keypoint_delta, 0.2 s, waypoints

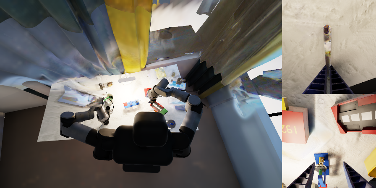R 79 1191 321, -25 97 -8, 30 0 -95, 56. L -347 1284 110, -15 97 -18, 77 0 -64, 7. Camera 1297, 1 95 30, 100 -1 0

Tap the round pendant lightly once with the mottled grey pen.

R500500500499500505501500496 L501474500494500504505500494
